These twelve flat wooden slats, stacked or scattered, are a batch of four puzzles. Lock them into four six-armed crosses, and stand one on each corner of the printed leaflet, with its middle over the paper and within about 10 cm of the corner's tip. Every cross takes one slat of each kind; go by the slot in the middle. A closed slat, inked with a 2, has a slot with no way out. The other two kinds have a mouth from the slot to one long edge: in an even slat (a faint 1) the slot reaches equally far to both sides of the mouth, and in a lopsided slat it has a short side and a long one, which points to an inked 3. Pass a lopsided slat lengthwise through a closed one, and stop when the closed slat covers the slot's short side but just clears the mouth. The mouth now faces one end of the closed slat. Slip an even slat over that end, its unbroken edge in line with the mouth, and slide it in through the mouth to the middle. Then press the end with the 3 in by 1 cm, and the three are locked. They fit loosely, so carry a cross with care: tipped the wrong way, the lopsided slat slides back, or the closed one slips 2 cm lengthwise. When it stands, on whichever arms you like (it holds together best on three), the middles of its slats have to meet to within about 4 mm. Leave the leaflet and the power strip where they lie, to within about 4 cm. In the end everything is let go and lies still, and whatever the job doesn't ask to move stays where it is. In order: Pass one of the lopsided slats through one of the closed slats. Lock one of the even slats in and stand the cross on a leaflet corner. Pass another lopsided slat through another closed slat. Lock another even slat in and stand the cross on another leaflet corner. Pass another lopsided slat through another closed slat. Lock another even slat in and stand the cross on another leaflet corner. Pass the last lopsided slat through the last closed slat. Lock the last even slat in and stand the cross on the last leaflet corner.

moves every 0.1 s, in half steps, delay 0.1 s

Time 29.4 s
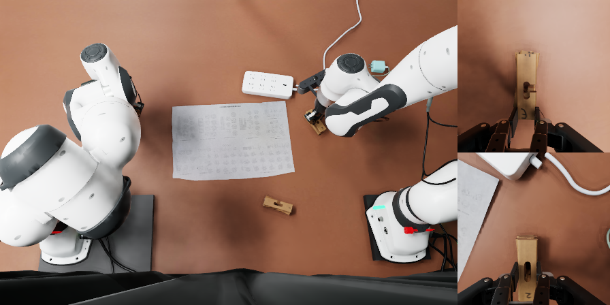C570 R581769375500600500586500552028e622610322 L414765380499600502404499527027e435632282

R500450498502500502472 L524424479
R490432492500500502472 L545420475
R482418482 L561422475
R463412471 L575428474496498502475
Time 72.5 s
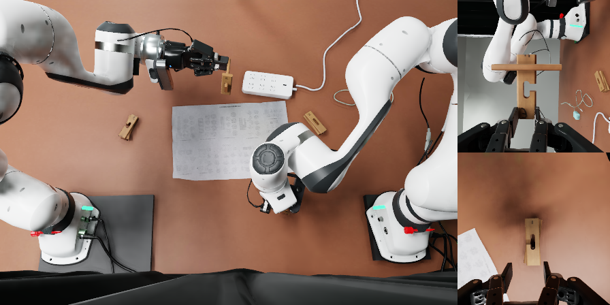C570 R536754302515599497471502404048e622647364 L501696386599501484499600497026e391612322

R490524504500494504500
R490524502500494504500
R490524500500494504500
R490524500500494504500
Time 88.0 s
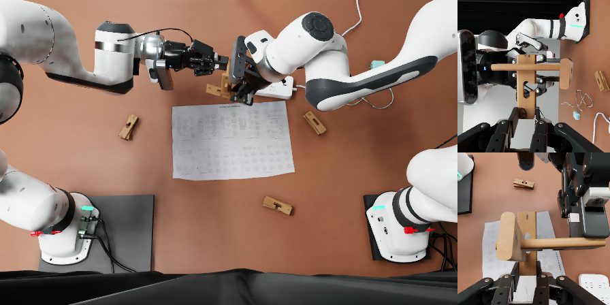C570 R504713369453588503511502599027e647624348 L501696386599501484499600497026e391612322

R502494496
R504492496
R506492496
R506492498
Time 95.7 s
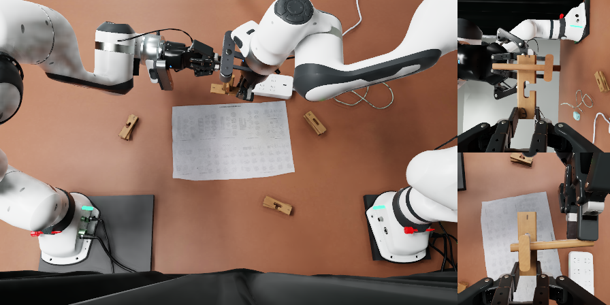C570 R509705368476597506509496600027e641619342 L501696385599501483499600497026e391612322

R509486526518494494490
R509488526518492494490
R509488524518492494490
R509488524518492494490
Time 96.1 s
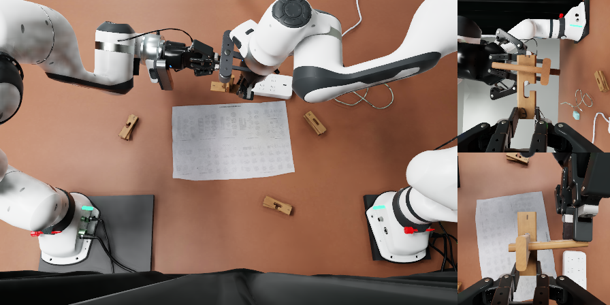C570 R509704370477597511507491599027e640618340 L501696386599501484499600497026e391612322

R509490522516494494490
R507490522512494494490
R508490520510496496490
R506490520510496496490
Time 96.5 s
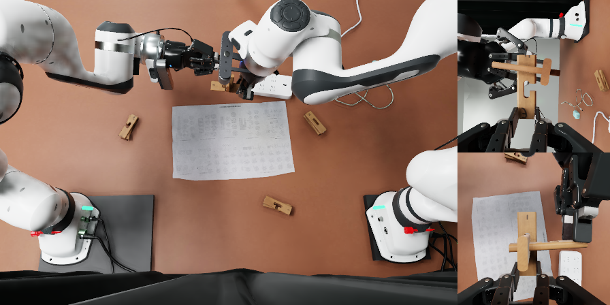C570 R509704370478597513506488599027e639617339 L501696386599501484499600497026e391612322

R506490520508496496490
R506490520508496496490
R506490520508498496490
R506492518506498498490 L500500496
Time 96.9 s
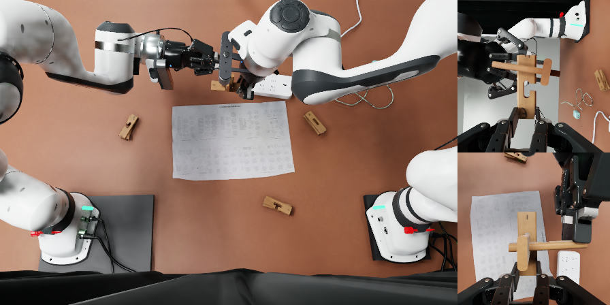C570 R509704371479597514505486599027e639617339 L501696386599501484499600497026e391612322

R506494514 L500502494
R504496512 L500504492
R504496510 L500504492
R504496510 L500504492
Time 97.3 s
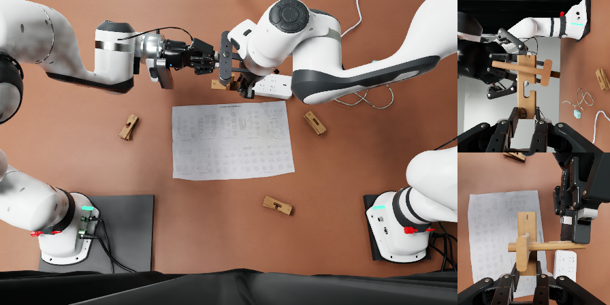C570 R509703372480597516503484599027e639617339 L501696387599500484499600497026e391612322

R504496508 L500504492
R504496508 L500504492
R504498508 L500506492
R502498508 L500506492
R502498506 L498506492
R502500506 L498506490
R502500506 L498506490
R502500506 L498506490
R502500506 L498506490
R502500506 L498506490
R500500506 L498506490
R500500506 L498506490
R500500506 L498506490
R500500506 L498506490
R500500504 L498506490
R500500498 L498506490
R502500490498500498490 L498506490
R500500498 L498506490
R500500506500500500490 L498504490
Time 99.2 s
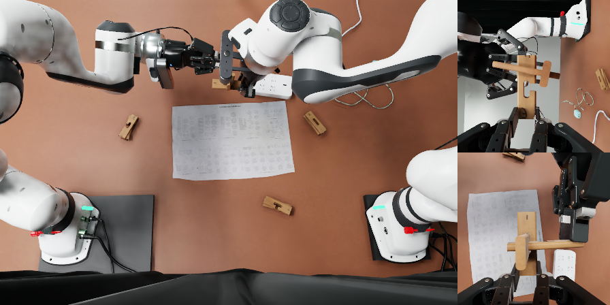C570 R510703372480597516503484599027e639617339 L501696387599500485499600497026e391613322

R498500508 L498504492
R498500506 L498504492
R498500506 L498504492
R498498506 L498504492
R498494506 L498504492
R498494506 L498504492
R498492506 L498504492
R498492506 L498504492
R498492506 L498504492
R498492508 L498504492
R498492508 L498504490
R498492510 L498504490
R498492510 L498504490
R498492510 L498504490
R498492512 L498504490
R498492512 L498504490
R498490512496502500490 L498506488
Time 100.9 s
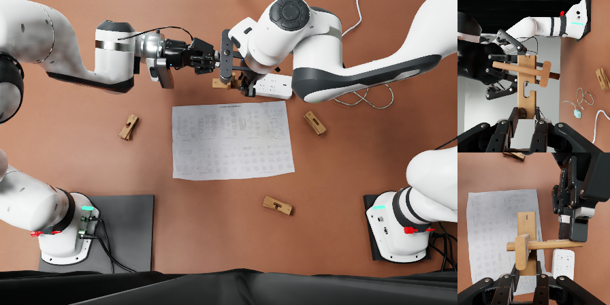C570 R510703373480597516503484599027e639617339 L501696387599500485499600498026e391613322

R498490510 L498506488
R498492510494502500490 L498506486
R496492506492502502490 L498508484
R496492502488502502490 L498510484
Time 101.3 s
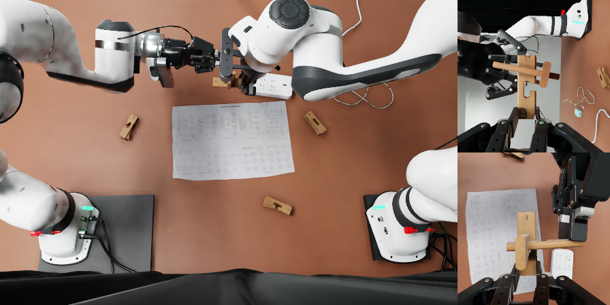C570 R510702373481597517502484599027e639617339 L501695388599500485500600498026e391613322

R496492502486502502490 L498510482
R496492502486502502490 L498510482
R494494502488502502490 L498510482
R494494502488502502490 L498510482
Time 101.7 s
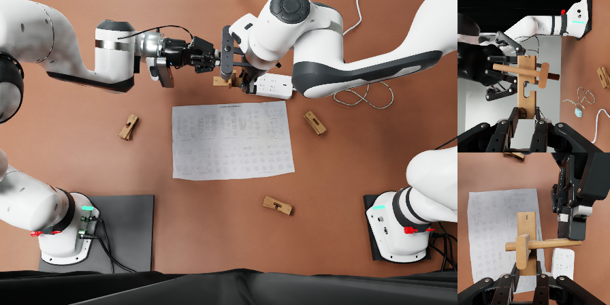C570 R511701374481597514503486599027e640617340 L501695388599500485500600498026e391613322

R492496500490500502490 L498510482
R492498498490500502490 L498510482
R492502494492500502490 L498508484
R490504488492500502490 L496506488
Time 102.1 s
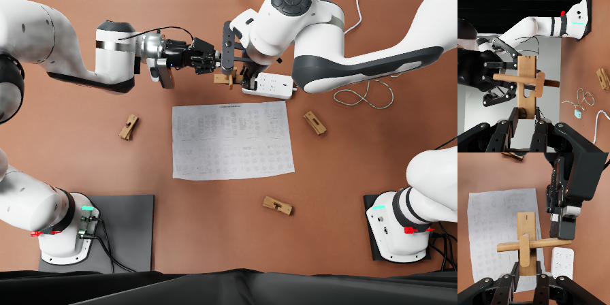C570 R511700375481597513503487599027e640618341 L501696387599500485500600497026e391613322

R490504488494500502490 L496504490
R492502490 L496502490
R494500494 L498498494
R494500496 L498496496
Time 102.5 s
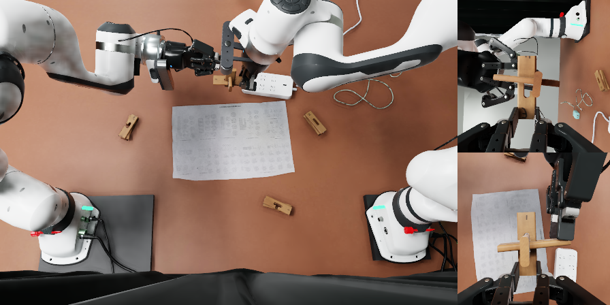C570 R511701374481597511503490599027e640618341 L501697386599500484499600497026e391613322

R496500496 L498496496
R496500498 L498496498
R496498498 L498494498
L498494500
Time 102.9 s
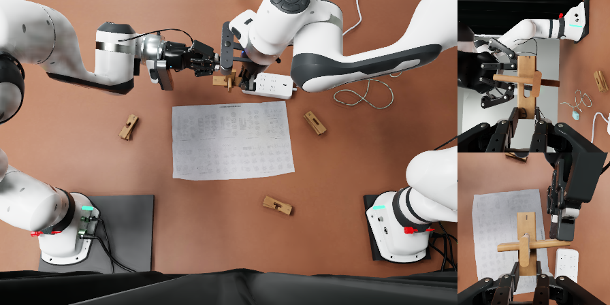C570 R510701374480598510503490599027e640619342 L501697386599501484499600497026e391613322

L500494500
L500494500
L500494500
L500496498
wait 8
R502498496496498502490
R502494490492498504490
R502490490484496504490
R504486490480496504490 L500498504
R506484496480496504490 L500500506
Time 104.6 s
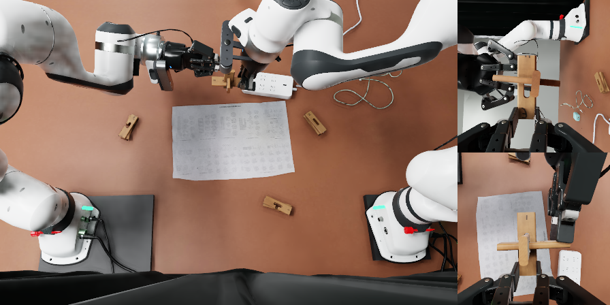C570 R510700373479598506503494600027e640619343 L501696385599500483499600497026e391612322

R506482500482496504490 L500502506
R508482502488496502490 L500504506
R512482504492496500490 L500506506
R514482504496496494490 L500506504
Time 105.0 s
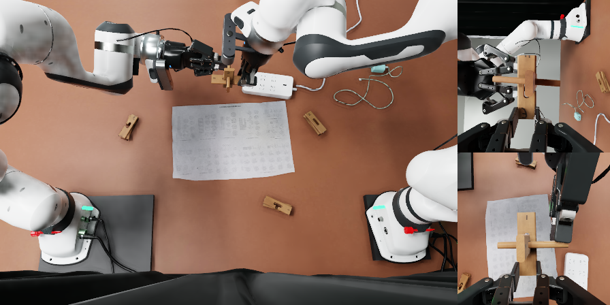C570 R509698373476597499502502600027e642622346 L500696385599500483499600497026e391612321

R514480504500498490490 L502506504
R512482502502498490490 L502506502
R510486500502498492490 L502506502
R510492500502498494490 L502506502
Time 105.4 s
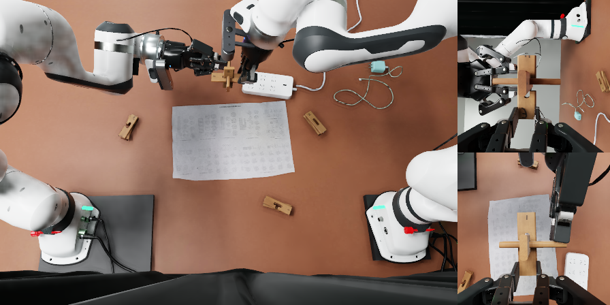C570 R509696374477597497501503600027e642623346 L500695385599500484500600497026e391612321

R510496500502498494490 L502506502
R508498496502498494490 L498506508
R506498494 L496506510
R506498496502498494490 L496506510
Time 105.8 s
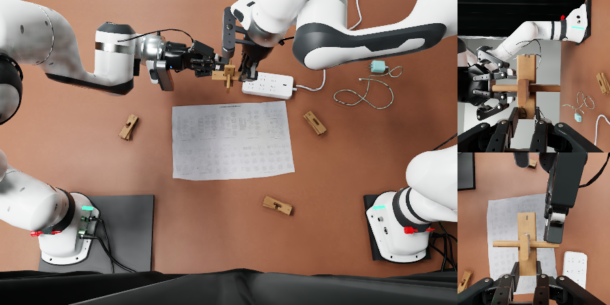C570 R510696375477597497502503600027e641623347 L501695384598500483500600497026e391612321

R506500500 L496506510
R506502504 L496506512
R504504508 L496506512
R506506510 L496506510
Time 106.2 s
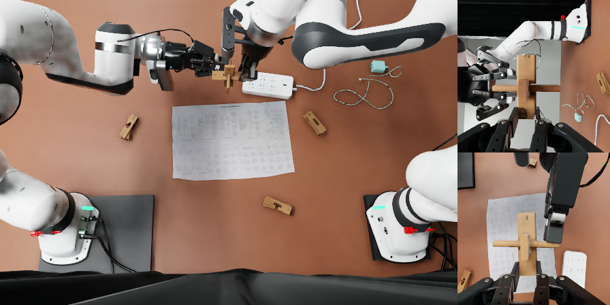C570 R510696375478598497501503600027e641623347 L501696384599500483500600497026e391612321

R506506512 L498506508
R506506512 L500504504
R508506510 L502504502
R508506506
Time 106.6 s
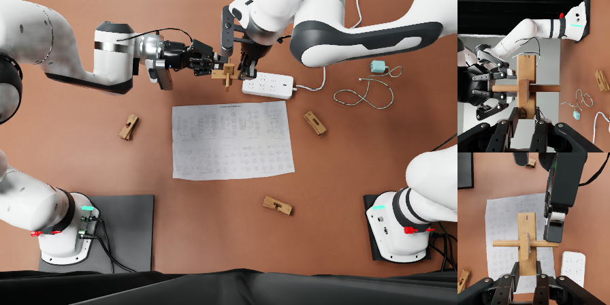C570 R509696377478598497501503600027e640623347 L500696386599501484499600497026e391612321

R508504500 L504502498
R508504500 L504500498
R508502500 L504500498
R508502500 L504500498
R508502500
R508502500
R508502500
R506502500
R506502500
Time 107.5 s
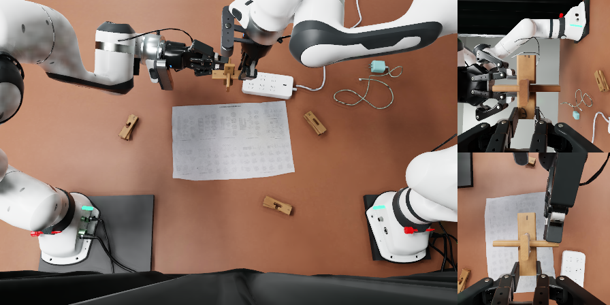C570 R510697377479598497501503600027e640623347 L501697386599501484499600497026e391613322

R504500500
R504500500 L498496498
L498496498
L498496498
L498496498
L498496498
L498496500
L498496500
L498496500
L498496500
L498496500500500498519
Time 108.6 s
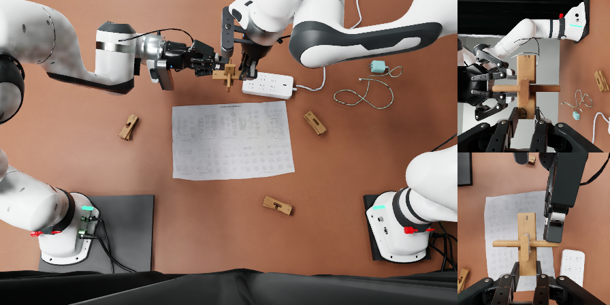C570 R510697377480598498501502600027e640623347 L501697386599501484499600497026e391613322

L498496500500500498519
L498496500500500498519
L498496500500500498513
R498504492 L498496500500500498505
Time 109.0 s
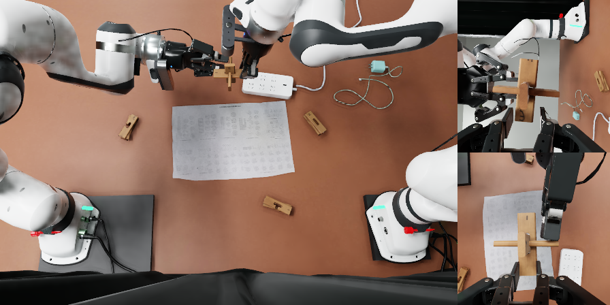C570 R511696378480598498501502600027e640622346 L501697386599501484499600497043e391613322

R496504492 L498496500
R498504492 L498496500
R498506492 L498496500
R498506492 L498496500
R498504494 L498496500
R498502496
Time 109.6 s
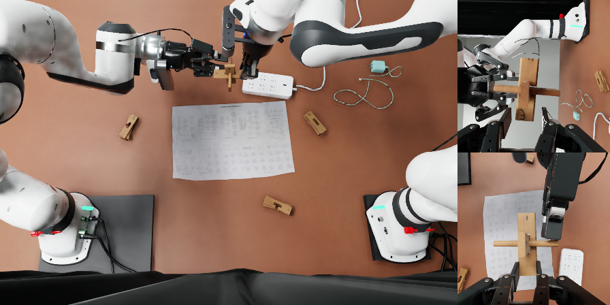C570 R511696377480598498501502600027e640622346 L501697386599501483499600497045e391613322

R496500498
hold
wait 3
L484500502
L470500505
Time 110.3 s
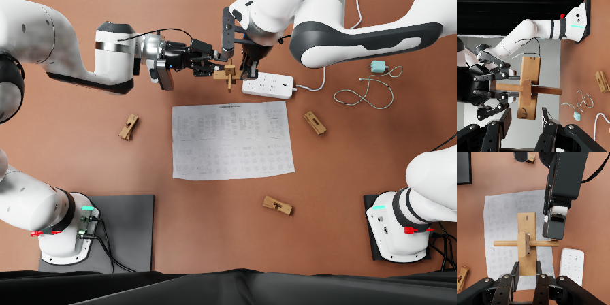C570 R511697377480598498501502600027e640622346 L501696386599500483500600497045e391613322

L454500507
L446500505
L432498506
L420498506
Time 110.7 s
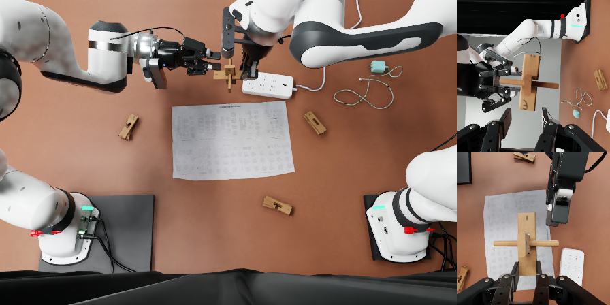C570 R511697377480598498501502600027e640622346 L495697388599499484500600496045e389612322

R514518502504504498490 L412498506
R530534501508506494490 L408498508
R550556503518512484490 L420498506
R566572506525518477490 L434498504
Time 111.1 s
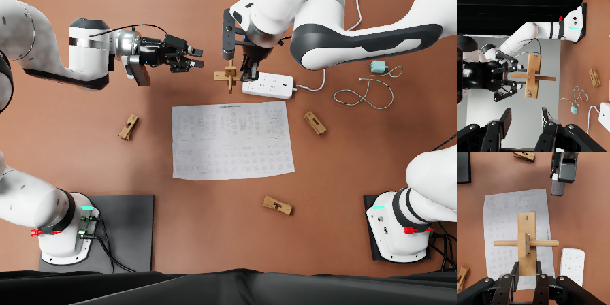C570 R512699376482598499501501600027e640622346 L481697390599499484500600496045e386612322

R556556507524516479490 L460498497
R562558511527520475490 L482498494
R568560514533524469490 L496498492
R576566518537526463490 L502498492
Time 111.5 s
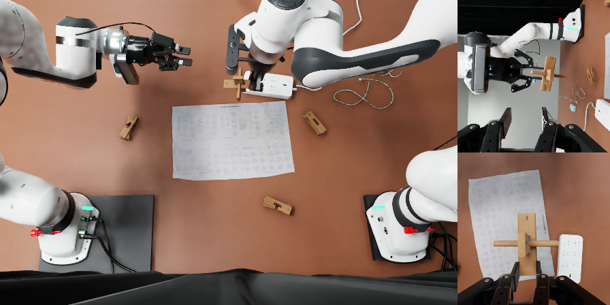C570 R519707375491599507508493599027e639619342 L475696391599499485501600496045e383611322

R578570520539528457490 L502498494
R578568520539528455490 L502500494
R576560520541528453490 L502500494
R574554520539528453490 L502500496
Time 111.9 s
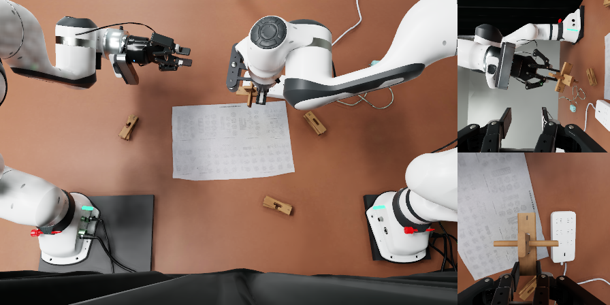C570 R528719376511597520516478596027e632615336 L475696390599499484500600497045e383611321

R574552520537528453490
R572554518535528453490
R568558518531528453490
R562568515525526455490
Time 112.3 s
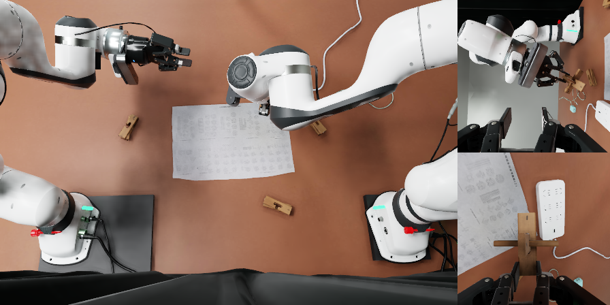C570 R539729377536587533520458588027e620616334 L474696390599499483500600497045e383611321

R558578511519526460490
R546572509513522468490
R536580509509518474490
R530580509508514480490
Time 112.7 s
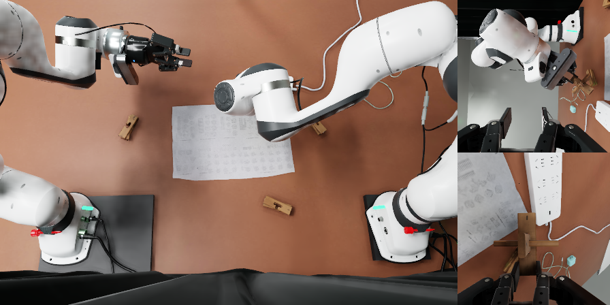C570 R547739377555575536521446582027e610624340 L475696390599499483500600497045e383611321

R526578507508512482490e451560535
R518570506506508486490e457552527
R512558504506504490490
R506544504506502492490
